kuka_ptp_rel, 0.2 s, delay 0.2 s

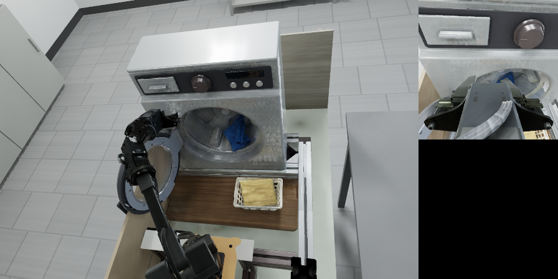R joints 36 -37 30 -48 51 51, 257 69 409, 89 -8 -45, -5 -100 7, 32. Camera -199 -253 927, 57 30 -77, 19 -95 -24

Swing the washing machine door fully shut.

PTP_REL {A1 4.25, A2 2.16, A3 -1.83, A4 0.63, A5 4.09, A6 1.44}
GRIP(16.0)
